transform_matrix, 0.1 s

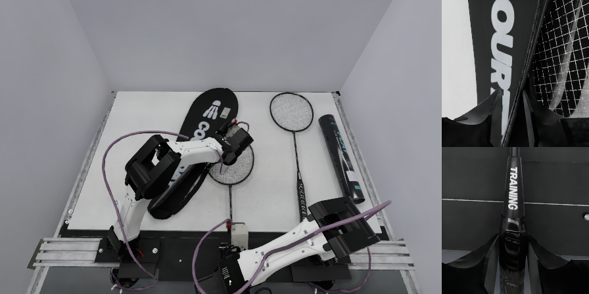R -48 -35 41, 47 4 -88, 6 -100 -2, 26. L 378 63 64, 75 34 -56, -18 -72 -67, 25. Camera -163 -7 854, 57 1 -82, 1 -100 -1
right matrix: 0.879 0.062 0.473 -0.048 0.047 -0.998 0.043 -0.035 0.475 -0.016 -0.880 0.041; gripper: 0.026
left matrix: 0.632 -0.180 0.754 0.378 -0.609 -0.717 0.340 0.063 0.480 -0.673 -0.563 0.064; gripper: 0.025

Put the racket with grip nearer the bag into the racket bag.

right matrix: 0.910 0.051 0.412 -0.060 0.049 -0.999 0.016 -0.040 0.412 0.006 -0.911 0.038; gripper: 0.000
left matrix: 0.629 -0.332 0.703 0.340 -0.690 -0.655 0.308 0.038 0.358 -0.679 -0.641 0.048; gripper: 0.026
